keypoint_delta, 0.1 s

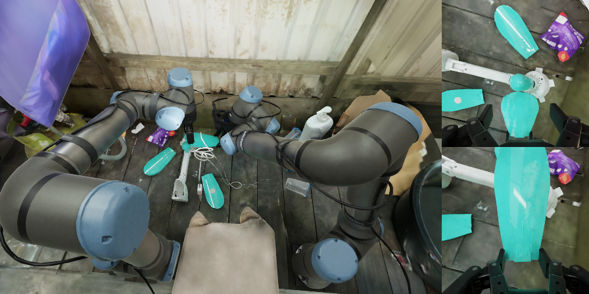R -23 890 572, -45 89 -7, -20 -3 98, 54. L -140 802 546, -5 100 -1, -22 0 98, 87. Camera 983, -1 86 52, 100 1 0

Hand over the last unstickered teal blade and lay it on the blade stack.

R497499497497499511502500491 L503498501499500504501500495
